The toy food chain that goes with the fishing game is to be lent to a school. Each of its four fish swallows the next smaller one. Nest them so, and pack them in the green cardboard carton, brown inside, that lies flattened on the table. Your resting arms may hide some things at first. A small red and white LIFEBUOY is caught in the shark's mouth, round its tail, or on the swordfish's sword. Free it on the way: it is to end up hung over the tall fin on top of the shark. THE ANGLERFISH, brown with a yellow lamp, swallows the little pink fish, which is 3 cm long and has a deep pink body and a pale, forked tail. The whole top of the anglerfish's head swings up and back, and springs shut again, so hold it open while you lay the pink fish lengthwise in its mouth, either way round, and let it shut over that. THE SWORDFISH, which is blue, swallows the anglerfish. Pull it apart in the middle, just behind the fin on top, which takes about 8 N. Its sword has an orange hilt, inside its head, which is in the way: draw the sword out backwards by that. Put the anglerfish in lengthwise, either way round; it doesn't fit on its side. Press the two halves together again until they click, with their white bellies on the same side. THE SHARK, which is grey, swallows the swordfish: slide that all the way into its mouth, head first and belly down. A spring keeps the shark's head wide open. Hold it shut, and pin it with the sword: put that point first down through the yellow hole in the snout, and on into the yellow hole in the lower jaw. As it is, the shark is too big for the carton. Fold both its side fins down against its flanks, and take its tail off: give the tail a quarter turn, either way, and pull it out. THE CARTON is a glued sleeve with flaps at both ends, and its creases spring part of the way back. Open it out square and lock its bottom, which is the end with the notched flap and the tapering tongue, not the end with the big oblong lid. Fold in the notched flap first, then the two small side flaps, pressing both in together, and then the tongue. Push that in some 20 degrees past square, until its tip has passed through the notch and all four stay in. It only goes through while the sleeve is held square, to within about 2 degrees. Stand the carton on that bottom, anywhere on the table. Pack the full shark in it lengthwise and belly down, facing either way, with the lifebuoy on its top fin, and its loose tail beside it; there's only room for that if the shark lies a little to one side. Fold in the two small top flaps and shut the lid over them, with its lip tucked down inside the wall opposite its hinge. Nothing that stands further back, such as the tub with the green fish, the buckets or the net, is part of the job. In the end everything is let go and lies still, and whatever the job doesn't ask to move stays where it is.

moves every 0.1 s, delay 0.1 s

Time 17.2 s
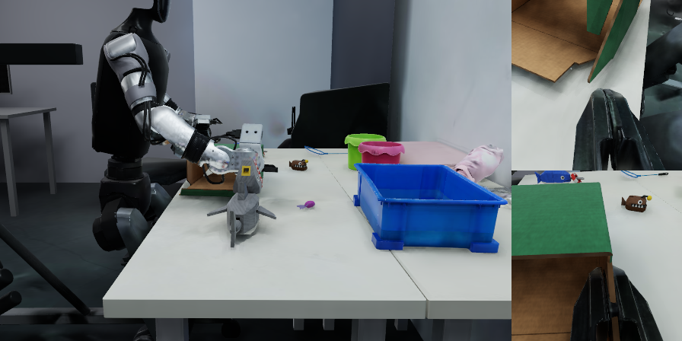C512 R502554526515522596599502484002e452525482 L463559573524542413404497472000e417512610

L494507468
L492507470
L508505484
L525502495
L523502498
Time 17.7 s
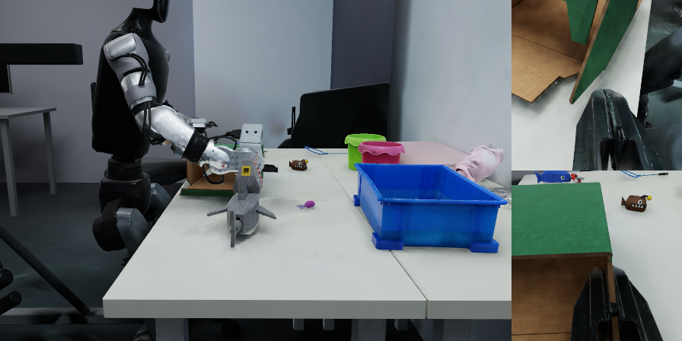C512 R502554526515522596599502484002e452525482 L463561566526543414404501471000e415513608

Re502497496 L519503489499500503500
Re502496496 L521502478
L516502480
L506501473
L500502465
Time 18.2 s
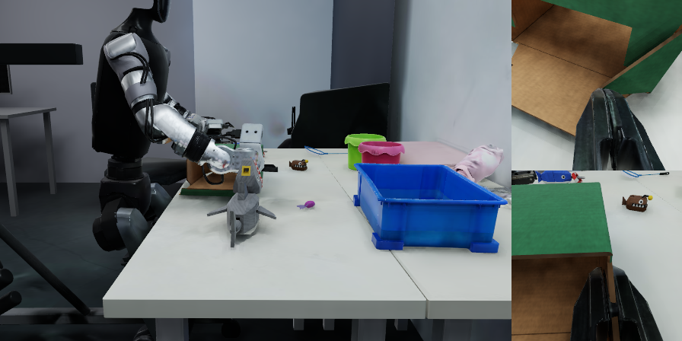C512 R502554526515522596599501485002e453524481 L474561561526543414404500471000e423518607

L506496477502498502500
L512492498505494502500
L517489513507491503500e498494505
L520487518507489503500e499494505
L528489515506489503500
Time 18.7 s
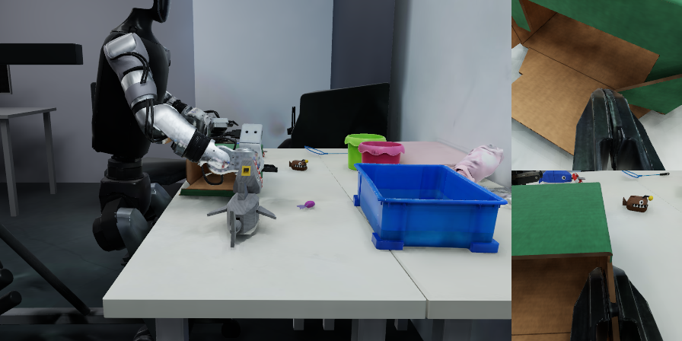C512 R501554526515522596599502485002e453524481 L478560559531550419407498463000e424518607

L534490512506490503500
L528494506504492502500
L527495507504492503500
L532495508505492503500
L528495507504493502500
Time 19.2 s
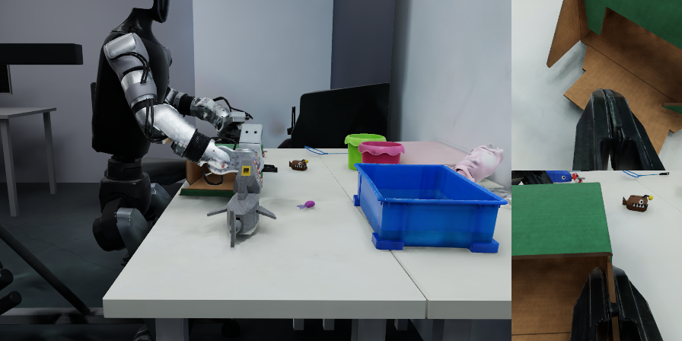C512 R501555526515522596599502484002e453524481 L490557564539558428413499452000e429517608

L527501505504492504500
L529503500504492504500
L537502498504491504500
L536506499505490505500
L523513487504493503500
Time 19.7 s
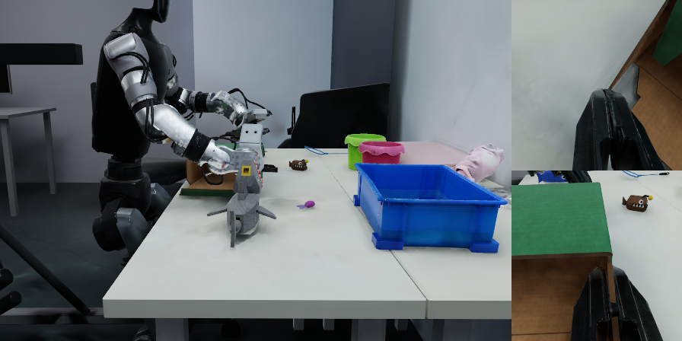C512 R501554526515522596599502484002e453524481 L507555565546563438420499440000e442519605

L509520475503497502500
L501518472
L488508485500504498500
L473502500498507496500
L478496501498507495500
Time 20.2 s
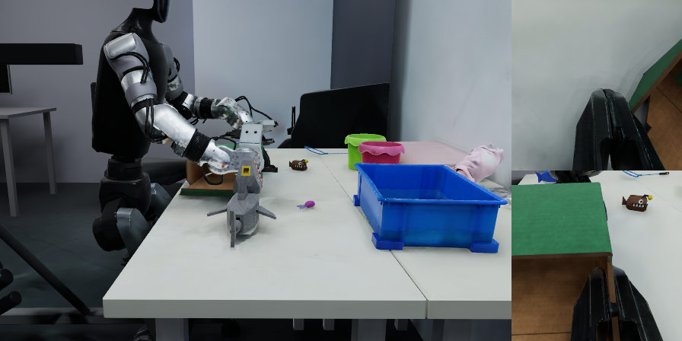C512 R502555526515522596599502484002e453524481 L507563559545567441423497436000e445522600

L482489487493510492500
L479490478490513490500
L478493470488515490500
L485491462487516489500
L490490483489514492500
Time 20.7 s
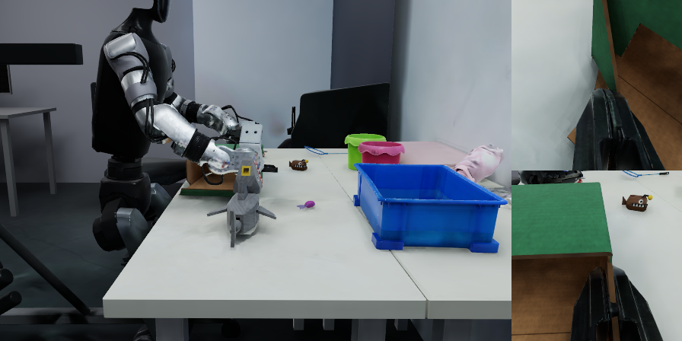C512 R502555526515522596599502484002e453524481 L496563555542556428415497448000e435523603

L490489508492511495500
L491486524493509496500
L495484529493507496500
L498487518495505496500
L500492516495503497500
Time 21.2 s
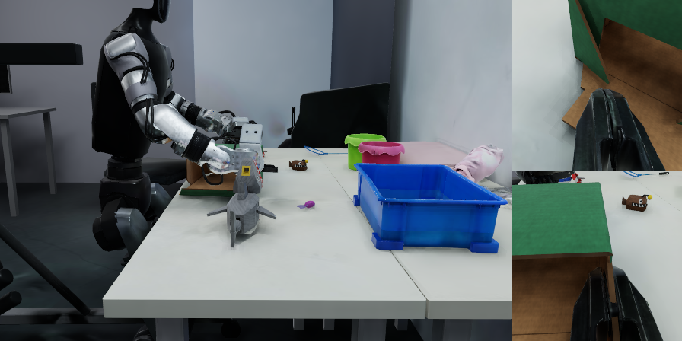C512 R502555526515522596599502484002e453524481 L492559561534545418408498460000e434521605

L501496516495503497500
L502498519495502497500
L502497511497501497500
L501497508497501498500
L501497507497502498500
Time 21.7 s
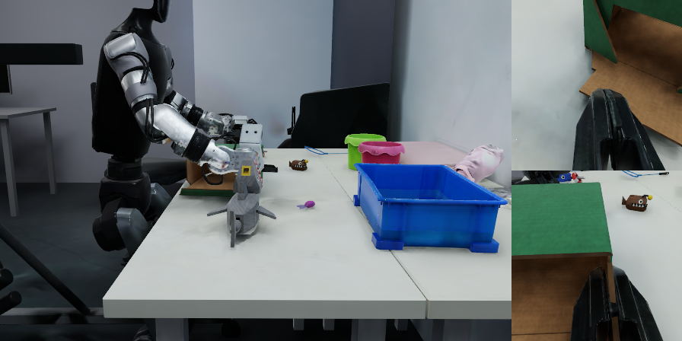C512 R502555526515522596599502484002e453524481 L492558568533540415407498463000e435521605

L502498509497502498500
Re502497497 L502498506497502498500
Re502496497 L502498505497501499500
L501498504
L501498504498501499500
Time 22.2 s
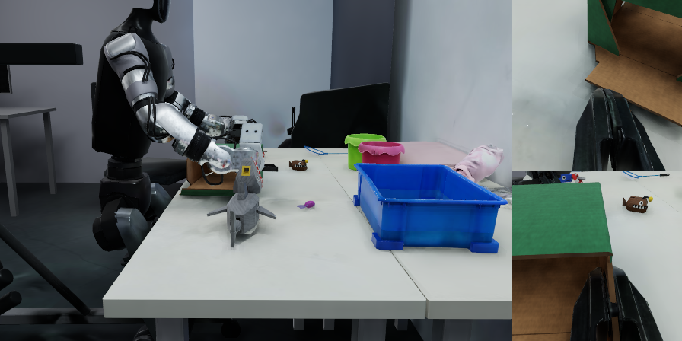C512 R502554526515522597599501485002e454523480 L492559572533537413407498464000e437521604

L502497503498502498500
L502497502498501498500
L501498500
L501498498
L501498497
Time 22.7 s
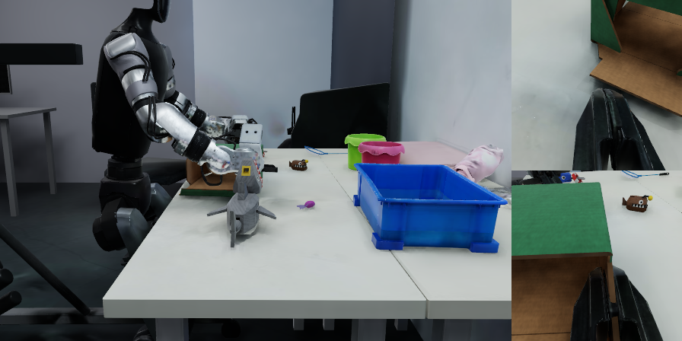C512 R501554526515522596599502484002e454523480 L492558574533536413407498464000e438521604

L501498497
L501498496
L501498497
L501498498
L501499498
hold
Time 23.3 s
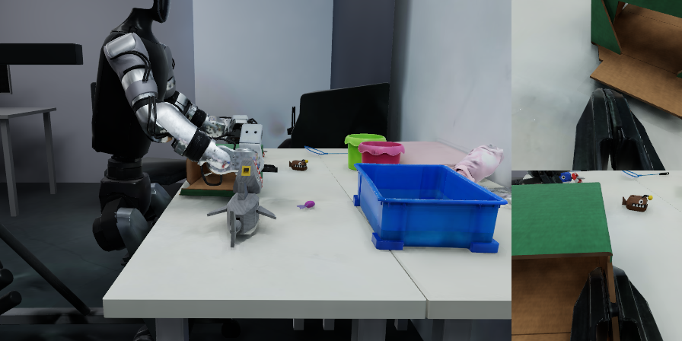C512 R501555526515522596599502484002e454523480 L493558574533535412407498464000e439522603

hold
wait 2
R500495500 L499515499498502500500
R500489501 L499530499496502499500
R499489502 L497530501
R498494504 L489522499502500503500
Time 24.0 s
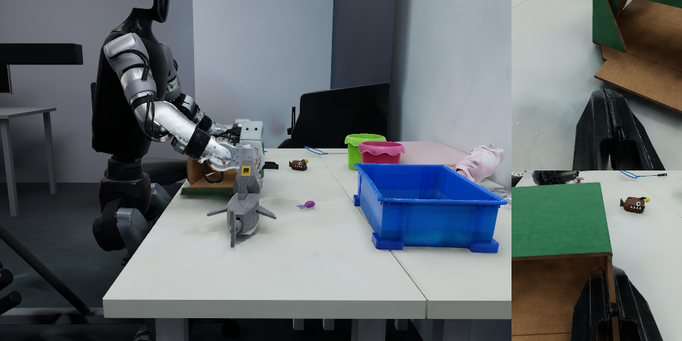C512 R502552525515523596599500484002e453522479 L495561571532529410406500467000e445524599

R498498503 L487511492503501503500
L494503480
L499500476
L499492480498502499500
L498485486496503498500
